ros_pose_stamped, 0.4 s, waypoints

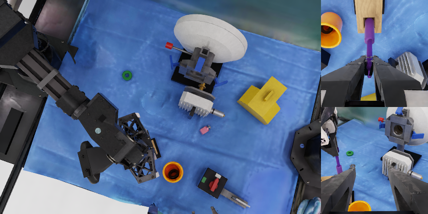R -252 -114 269, 85 52 -8, 52 -86 0, 35. L -151 55 187, 12 -12 -99, 80 59 2, 6. Camera -185 8 911, 19 6 -98, 31 -95 0
right_pose: {position: {x: -0.2521, y: -0.1139, z: 0.2685}, orientation: {x: -0.708, y: -0.195, z: -0.653, w: 0.183}}
right_gripper: {position: 0.0351}
left_pose: {position: {x: -0.1512, y: 0.0547, z: 0.1874}, orientation: {x: 0.450, y: 0.889, z: -0.028, w: 0.080}}
left_gripper: {position: 0.0061}

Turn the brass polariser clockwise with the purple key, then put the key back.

right_pose: {position: {x: -0.2520, y: -0.1140, z: 0.2687}, orientation: {x: -0.708, y: -0.196, z: -0.653, w: 0.183}}
right_gripper: {position: 0.0358}
left_pose: {position: {x: -0.1309, y: 0.0435, z: 0.2401}, orientation: {x: 0.327, y: 0.939, z: -0.079, w: -0.072}}
left_gripper: {position: 0.0000}
